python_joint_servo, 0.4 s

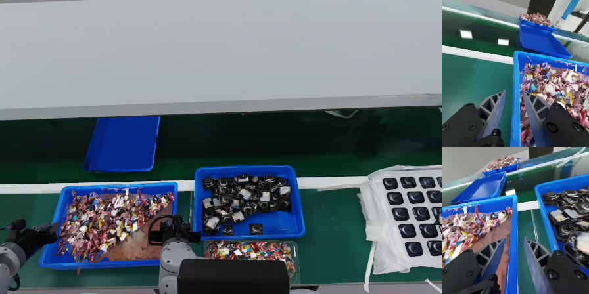R joints -74 -92 17 -86 55 5 -68, 364 174 53, 77 18 -62, 6 -98 -21, 29. L joints 133 -36 -116 -81 -61 16 -25, 344 535 59, 78 -8 -62, 5 -98 20, 29. Camera -17 1 939, 59 4 -80, 2 -100 -3
right.servo_j([-1.299, -1.598, 0.289, -1.508, 0.963, 0.082, -1.192])
right.gripper.move(0.029)
left.servo_j([2.324, -0.623, -2.019, -1.419, -1.062, 0.271, -0.432])
left.gripper.move(0.029)

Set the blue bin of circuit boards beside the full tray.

right.servo_j([-1.315, -1.552, 0.295, -1.696, 0.977, 0.164, -1.303])
right.gripper.move(0.035)
left.servo_j([2.469, -0.639, -2.217, -1.513, -1.077, 0.345, -0.464])
left.gripper.move(0.036)
